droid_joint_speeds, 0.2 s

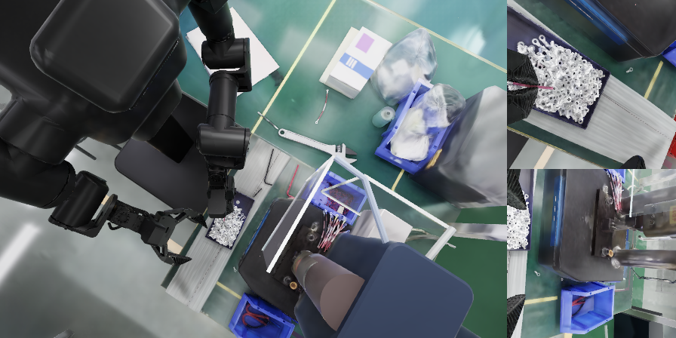R joints 60 -10 -4 -145 -7 25 2, 268 -234 177, 81 10 -57, 13 -99 1, 95. L joints -6 9 -56 -113 13 76 8, 253 -128 53, 28 -42 -86, -83 -55 0, 3. Camera 343 -85 1038, -9 14 -99, 84 55 0

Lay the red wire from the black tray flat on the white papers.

[0.00, 0.00, 0.00, 0.00, 0.00, 0.00, 0.00, 0.00, 0.00, -0.06, 0.06, -0.27, 0.03, 0.34, 0.03, 1.00]
